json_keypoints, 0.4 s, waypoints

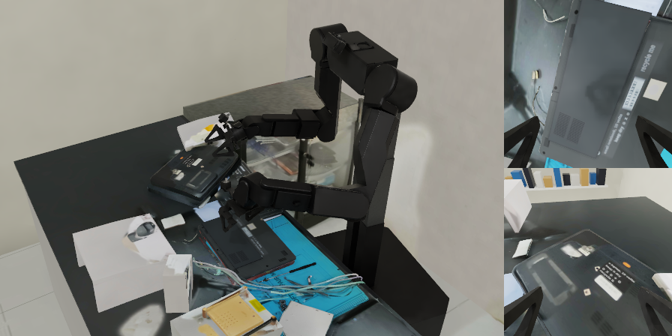R 449 -235 140, 93 -1 -36, 0 -100 2, 99. L 492 185 114, 25 -16 -96, -89 -43 -16, 99. Camera 915 1483 1259, -28 -78 -56, -94 34 0
{"right": {"points": [337.4, -234.0, 183.8, 449.4, -175.3, 139.6, 449.2, -294.6, 141.4]}, "left": {"points": [462.5, 203.9, 228.4, 438.9, 159.9, 104.0, 545.1, 210.6, 123.1]}}

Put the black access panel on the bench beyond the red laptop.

{"right": {"points": [337.4, -234.1, 183.8, 449.4, -175.3, 139.5, 449.1, -294.6, 141.3]}, "left": {"points": [507.1, 176.0, 213.2, 448.6, 167.8, 92.9, 566.2, 187.7, 93.5]}}
